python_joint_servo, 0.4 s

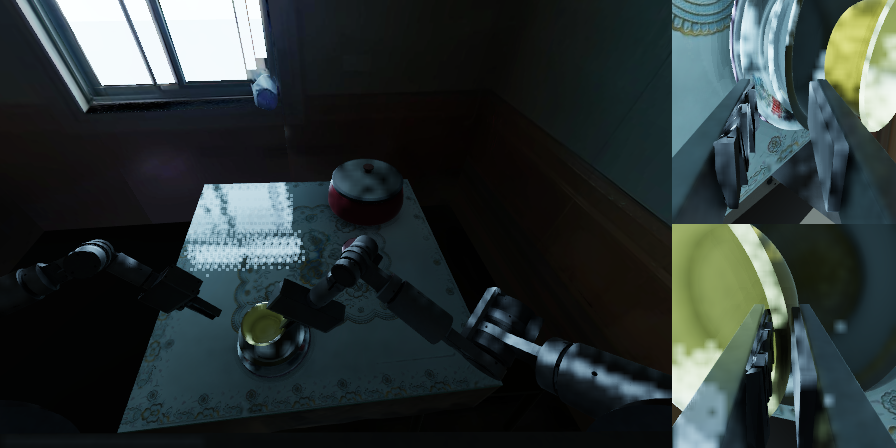R joints 140 -99 -131 -59 35 82 66, 419 129 135, 6 51 -86, -13 -85 -51, 7. L joints 57 35 -42 -104 -88 63 -40, 447 324 147, -10 -69 -72, -10 -71 70, 21. Torso joints 108. Base. Camera 59 0 864, 71 -1 -70, 0 -100 0
right.servo_j([2.449, -1.721, -2.278, -1.035, 0.616, 1.429, 1.154])
right.gripper.move(0.007)
left.servo_j([0.997, 0.611, -0.733, -1.815, -1.537, 1.108, -0.699])
left.gripper.move(0.021)
torso.move(0.108)
base.move(0.000, 0.000, 0.000)

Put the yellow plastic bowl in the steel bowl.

right.servo_j([2.430, -1.717, -2.286, -0.995, 0.620, 1.380, 1.133])
right.gripper.move(0.000)
left.gripper.move(0.020)
